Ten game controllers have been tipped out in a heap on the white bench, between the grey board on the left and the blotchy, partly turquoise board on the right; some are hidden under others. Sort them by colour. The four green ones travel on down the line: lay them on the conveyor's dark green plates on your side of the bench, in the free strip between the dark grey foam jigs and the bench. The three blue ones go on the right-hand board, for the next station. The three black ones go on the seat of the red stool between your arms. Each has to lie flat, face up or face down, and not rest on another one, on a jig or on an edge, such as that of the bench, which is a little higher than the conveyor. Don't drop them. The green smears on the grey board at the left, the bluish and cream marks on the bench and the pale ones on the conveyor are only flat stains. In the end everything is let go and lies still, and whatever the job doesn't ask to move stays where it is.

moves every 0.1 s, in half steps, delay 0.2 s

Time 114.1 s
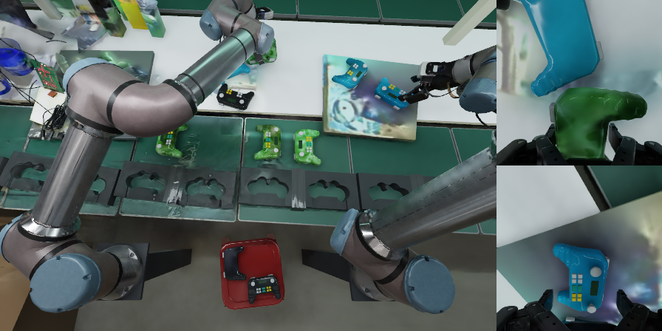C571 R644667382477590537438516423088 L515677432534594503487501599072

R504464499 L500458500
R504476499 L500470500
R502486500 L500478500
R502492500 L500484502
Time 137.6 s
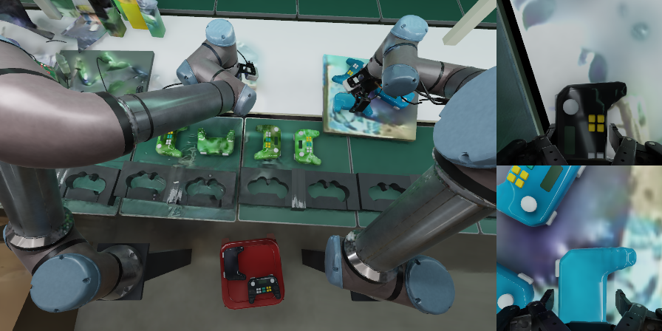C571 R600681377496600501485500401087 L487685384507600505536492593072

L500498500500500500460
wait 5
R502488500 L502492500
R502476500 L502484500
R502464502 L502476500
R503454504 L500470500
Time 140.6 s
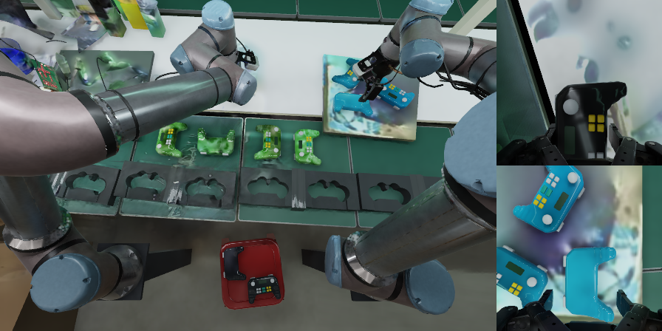C571 R600664376496600501485500401088 L487674384507600506536492593072

L515498510502504502490
L555492533506512501490
L607484560510524503490
L652480579515534504490
L670478582517538504490
L650482569517534504490
L609488548512524502490
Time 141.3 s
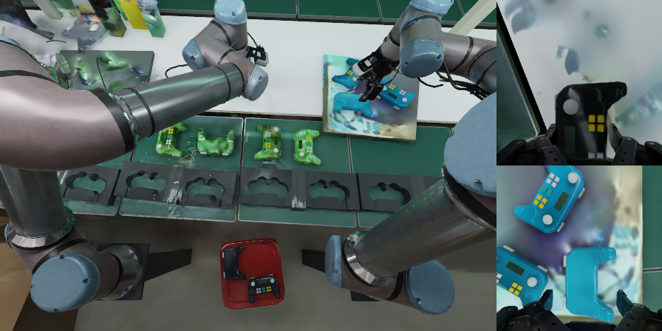C571 R600664377496600501485500401088 L497672390507599509544489589072

L566494528508514503490
L536498513504508501490
L517502506
L508502503
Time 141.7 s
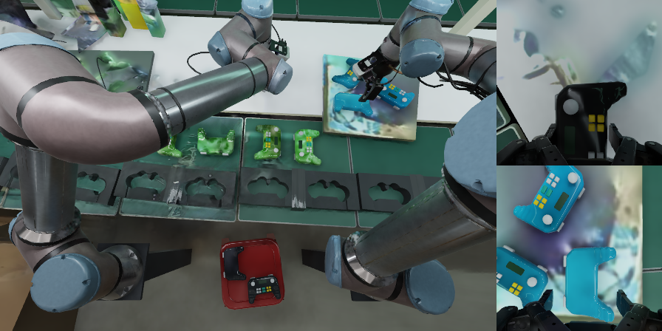C571 R600664377496600501485500401088 L512670397507599514554484583072

L504504501
hold
hold
hold
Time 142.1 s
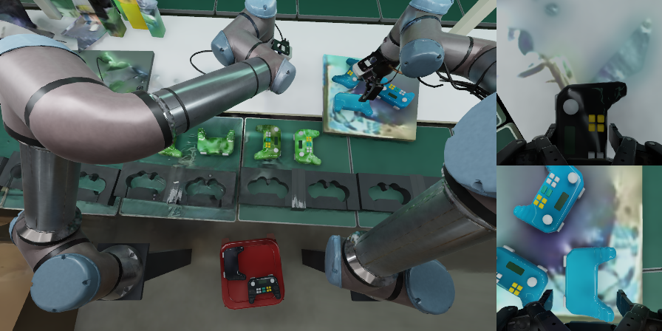C571 R600664377496600501485500401088 L513670398507599515555484582072

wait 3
L500510500
L500522500
L500534502
L500544502
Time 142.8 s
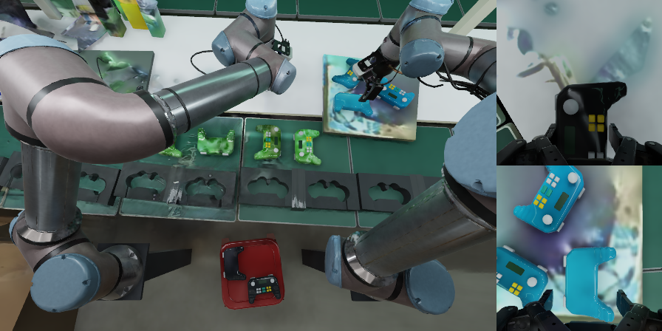C571 R600664377496600501485500401088 L514670398507599514555484582072

L501540504
L501542504
L501542504
L501546504498498500490
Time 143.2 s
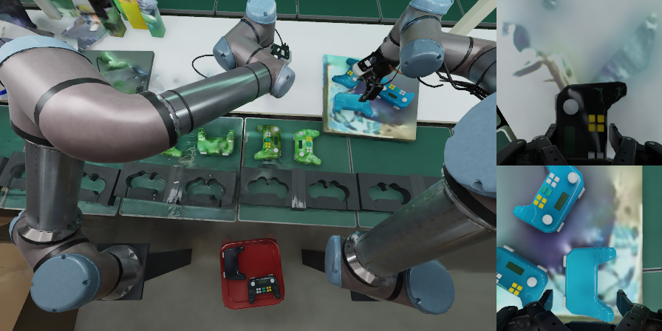C571 R600664376496600501485500401088 L514675398507599514555484582072

L500538502
L500540502
L498542502
L498536502
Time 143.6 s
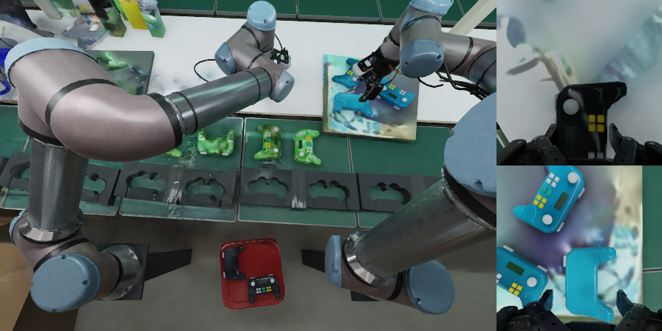C571 R600664376496600501485500401088 L514679398507599514555485582072

L498528500
L498518500
L498510500
L498506500
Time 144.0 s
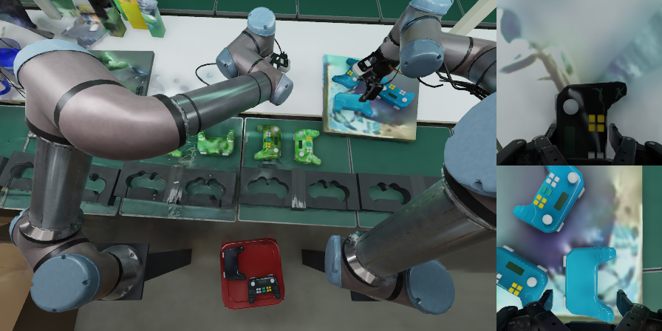C571 R600664376496600501485500401088 L514684398507599514555485582072

L498504500500500500515
L498502500500500500515
L498502500500500500515
L498500500500500500515
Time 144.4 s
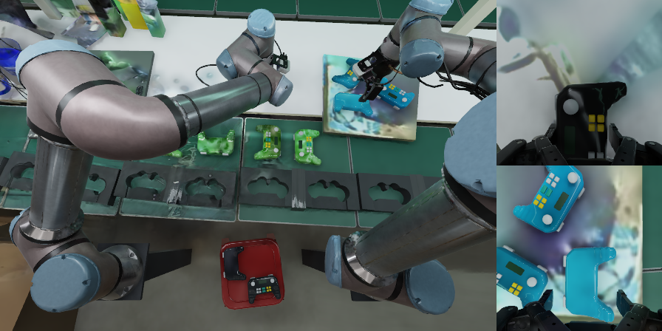C571 R600664376496600501485500401088 L514684398507599514555485582072

L498500500500500500515
hold
hold
hold
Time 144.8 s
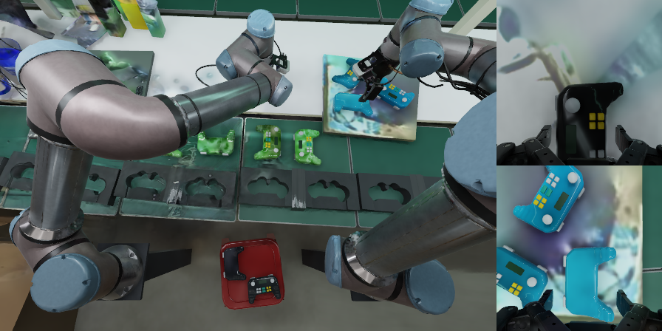C571 R600664376496600501485500401088 L514685398507599514554485582087

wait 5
L500486500
L500474498
L498462498
L497454496
L499450496
L499458496
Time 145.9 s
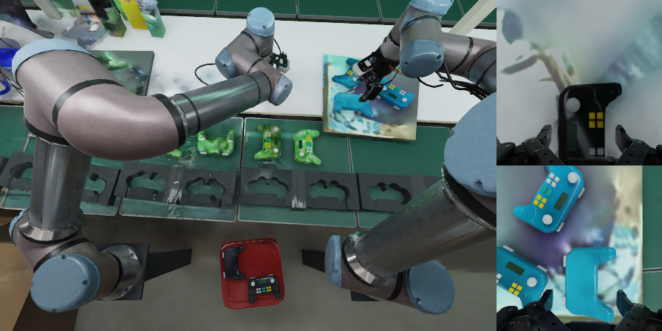C571 R600664376496600501485500401088 L514683398507599514555485582087

L500456498
L500456498
L500452498
L500450498
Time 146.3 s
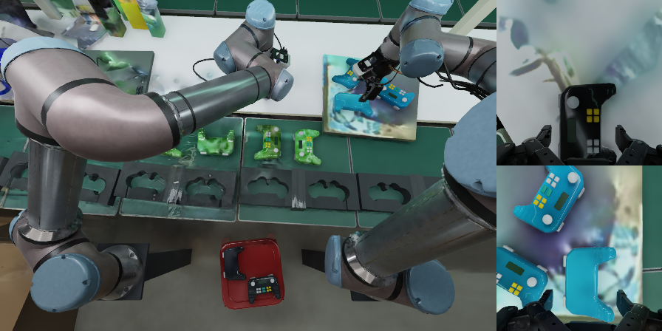C571 R600664376496600501485500401088 L513677398507599514555485582087

L502448498
L502452498
L502452498
L502452500
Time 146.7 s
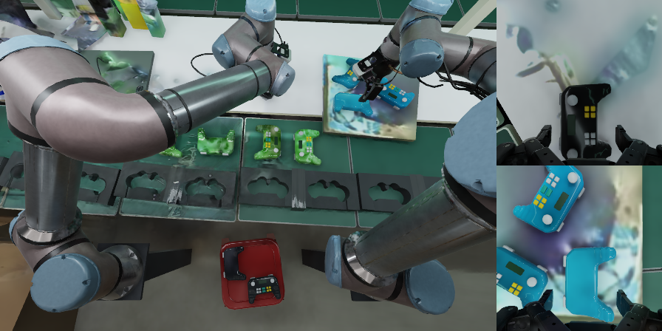C571 R600664376496600501485500401088 L513672398507599514555485582087

L502450500
L502448500
L502448500
L502456500
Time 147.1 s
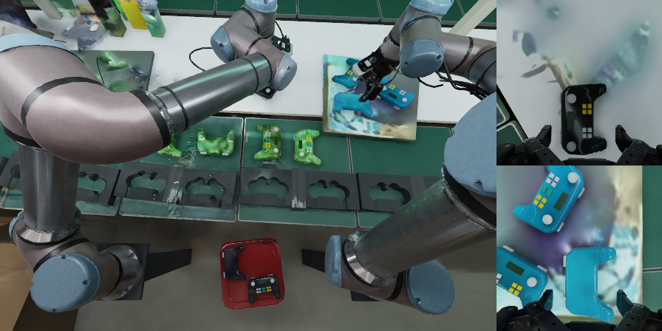C571 R600664376496600501485500401088 L513666398507599514555485582087

L502468500
L502478500
L502486500
L502492500
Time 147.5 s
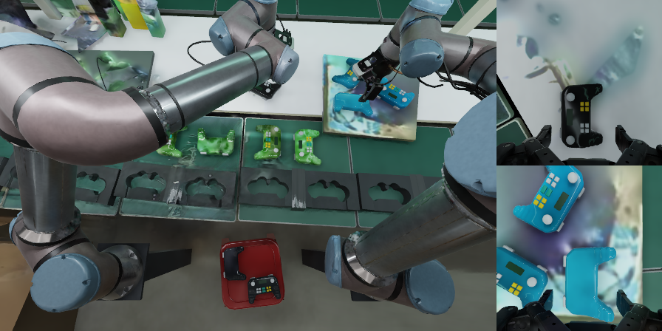C571 R600664376496600501485500401088 L513661398507599514555485582087

L502494500
L502496500
hold
hold
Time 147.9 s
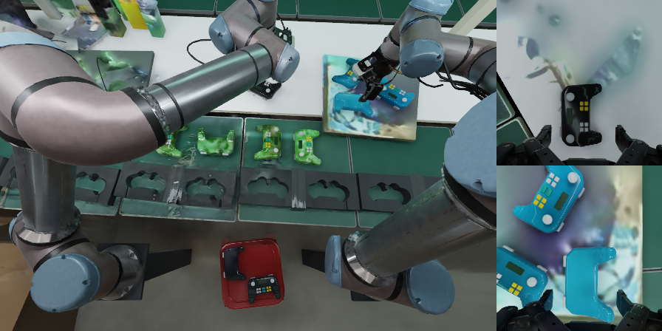C571 R600664376496600501485500401088 L513660398507599514555485582087

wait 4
L500524498
L497564496497500496500
L495586495
L493582493
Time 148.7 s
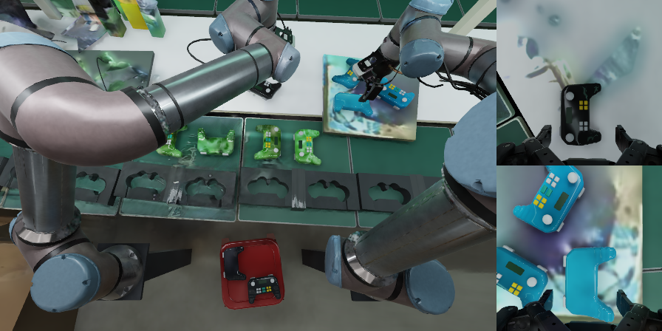C571 R600664376496600501485500401088 L514660398507599514554485582087

L491562495
L492540497
L494524499
L496516501
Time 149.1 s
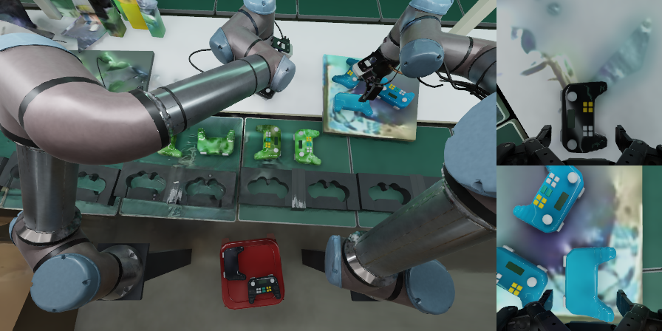C571 R600664376496600501485500401088 L514668397509599513554484582087

L496512501
L496510501
L496506501
hold
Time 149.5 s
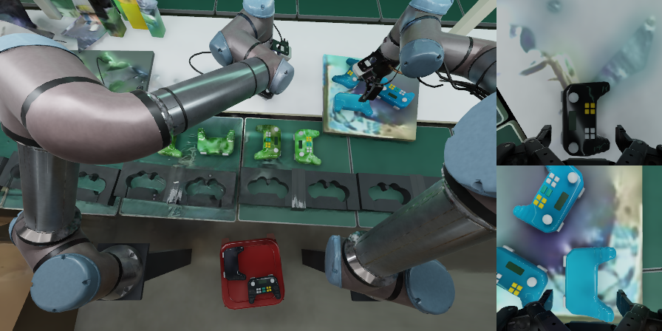C571 R600664376496600501485500401088 L513670397509599513554484583087

hold
hold
hold
hold
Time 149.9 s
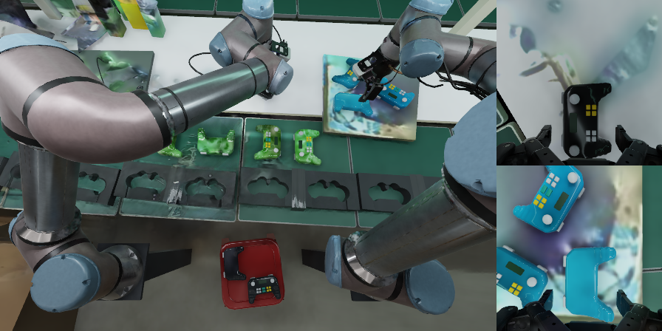C571 R600664376496600501485500401088 L513671397508599513554485583087

L502510502496500501500
L501522506490500501500
L501532508486500502500
L501532510486500500500
L501536508488500500500
L503538506492500501500
L505542505
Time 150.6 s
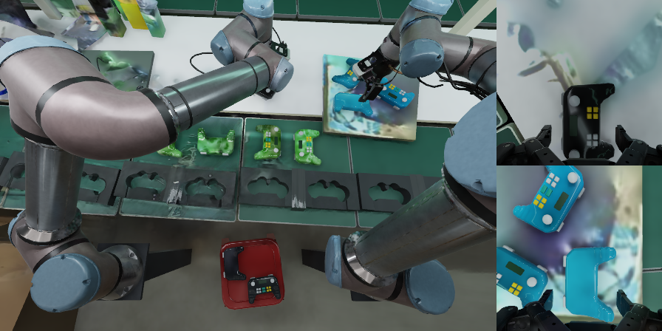C571 R600664376496600501485500401088 L513674397508599508554489583087

L504544503
L504546503
L505546505
L504544503
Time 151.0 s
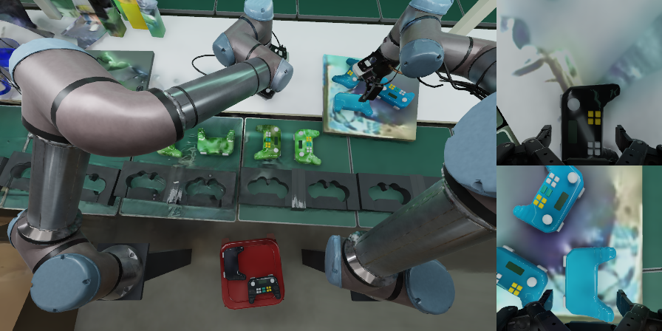C571 R600664376496600501485500401088 L513679398507600505554492583087

L502534502
L502524502
L502514500
L502508500
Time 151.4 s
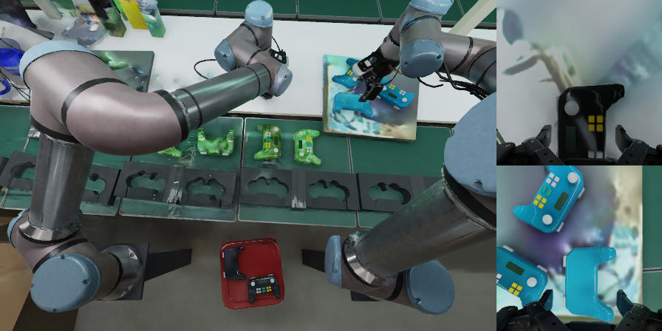C571 R600664376496600501485500401088 L513684398507600505554492583087

L502504500500500500460
L502502500500500500460
L500502500500500500460
hold
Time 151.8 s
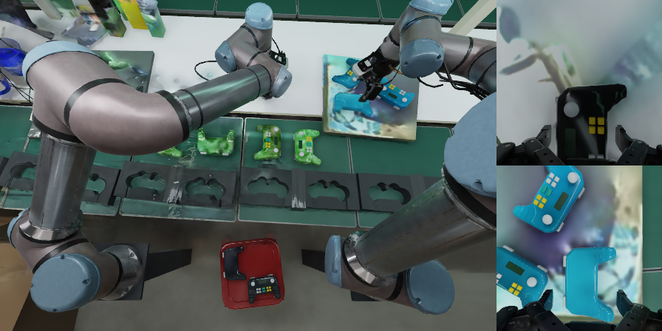C571 R600664376496600501485500401088 L514685398507600505554492583087

L500500500500500498460
L500500500500500500460
L500500500500500500460
L500500500500500500460
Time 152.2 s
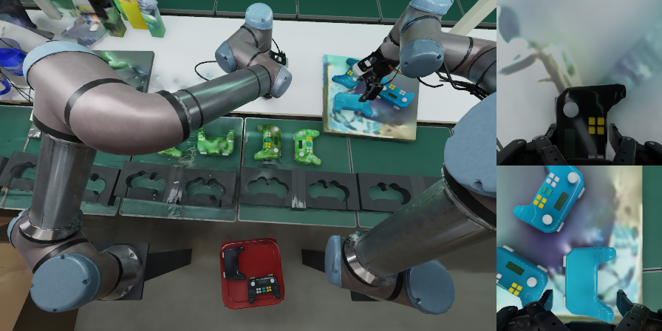C571 R600664376496600501485500401088 L514685398507600505554492583072

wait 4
L500486500
L500474500
L500464500
L500456500
L503446504
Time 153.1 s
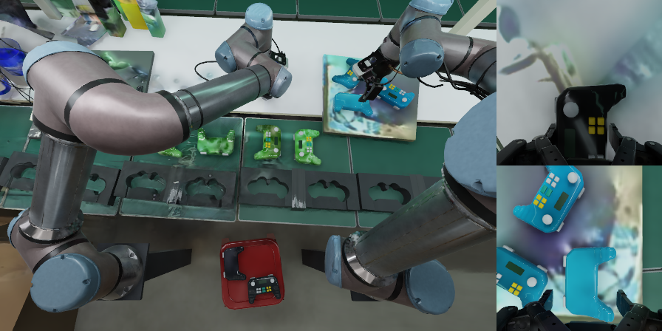C571 R600664376496600501485500401088 L513685398507600505554492584072

L502444502
L503442504
L503444504
L503454504
